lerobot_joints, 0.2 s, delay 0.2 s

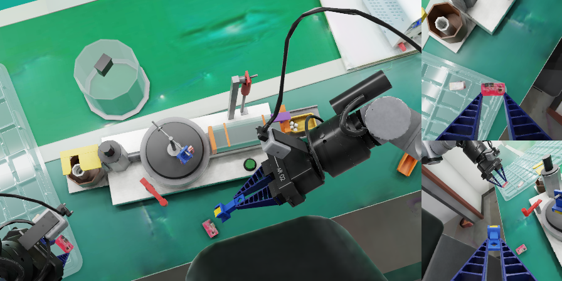R joints -15 -59 25 -114 -120 64 -135, 222 -57 209, -14 93 -34, 82 -8 -56, 19. L joints 13 75 -3 -128 74 62 117, 245 292 105, 16 -32 -93, -85 -52 3, 35. Camera 138 21 1119, 22 -7 -97, -29 -96 0
{"right_j1.pos": -15.1, "right_j2.pos": -59.3, "right_j3.pos": 25.3, "right_j4.pos": -114.3, "right_j5.pos": -119.8, "right_j6.pos": 63.8, "right_j7.pos": -135.1, "right_grip.pos": 18, "left_j1.pos": 13.0, "left_j2.pos": 75.4, "left_j3.pos": -3.2, "left_j4.pos": -128.2, "left_j5.pos": 73.7, "left_j6.pos": 61.6, "left_j7.pos": 117.4, "left_grip.pos": 33}

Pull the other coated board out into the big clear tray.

{"right_j1.pos": -1.5, "right_j2.pos": -67.8, "right_j3.pos": 9.9, "right_j4.pos": -113.0, "right_j5.pos": -124.5, "right_j6.pos": 73.9, "right_j7.pos": -143.0, "right_grip.pos": 0, "left_j1.pos": 12.8, "left_j2.pos": 69.2, "left_j3.pos": -9.6, "left_j4.pos": -114.5, "left_j5.pos": 69.1, "left_j6.pos": 55.2, "left_j7.pos": 127.9, "left_grip.pos": 0}
